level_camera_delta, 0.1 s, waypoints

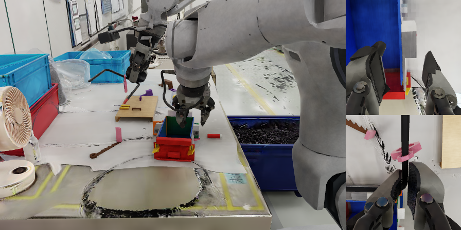R -115 233 845, -38 92 4, 13 1 99, 6. L 55 306 715, 6 89 45, 99 1 -14, 36. Camera 400, 0 38 93, 100 0 0

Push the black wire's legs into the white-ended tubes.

R500500500499500500494 L504503500504499498501
